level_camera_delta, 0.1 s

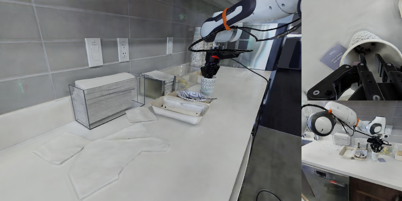R 332 238 886, -2 100 7, -85 2 -53, 21. Camera 329, 0 38 92, 100 -1 0

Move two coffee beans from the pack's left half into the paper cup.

R502499498499500500501
